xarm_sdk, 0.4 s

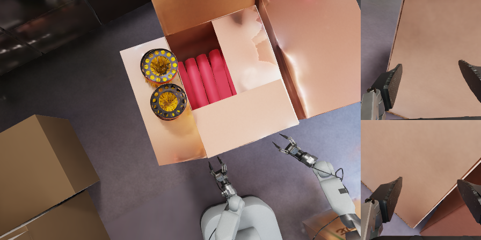R 551 -344 479, 73 43 -53, 64 -72 29, 69. L 512 90 442, 89 15 -43, 33 -86 38, 67. Camera 723 268 1794, 8 -2 -100, -24 -97 0
right.set_servo_cartesian([551.3, -343.7, 478.6, 151.8, -52.9, 64.8])
right.set_gripper_position(580)
left.set_servo_cartesian([511.8, 89.6, 441.6, 138.7, -54.7, 56.4])
left.set_gripper_position(567)

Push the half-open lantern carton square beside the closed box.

right.set_servo_cartesian([529.6, -344.1, 489.6, 151.2, -53.2, 65.2])
right.set_gripper_position(850)
left.set_servo_cartesian([485.3, 88.3, 447.1, 138.6, -54.5, 56.5])
left.set_gripper_position(850)
